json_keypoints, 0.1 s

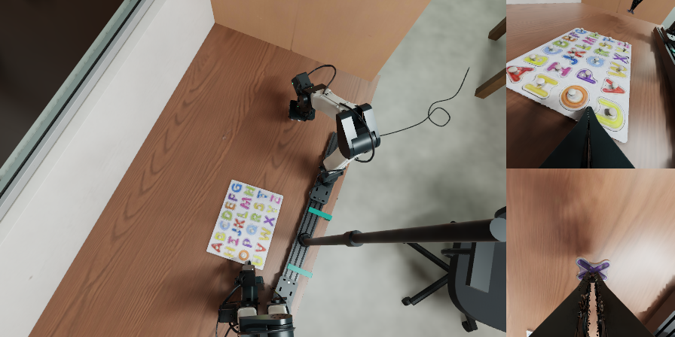R 204 -455 74, 15 -16 -98, -94 -31 -10, 8. L 155 165 19, 34 -81 -47, -88 -45 13, 0. Camera 166 119 1115, 11 -27 -96, -92 -39 0
{"right": {"points": [185.9, -435.9, 191.1, 217.1, -450.3, 75.3, 190.9, -459.1, 72.6]}, "left": {"points": [113.8, 262.9, 75.4, 145.9, 160.8, 20.3, 163.6, 169.8, 17.6]}}

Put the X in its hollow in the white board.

{"right": {"points": [183.9, -401.6, 191.6, 210.4, -412.9, 74.7, 193.7, -423.9, 73.7]}, "left": {"points": [112.2, 265.4, 71.1, 139.7, 170.2, 2.6, 157.3, 179.3, -0.1]}}
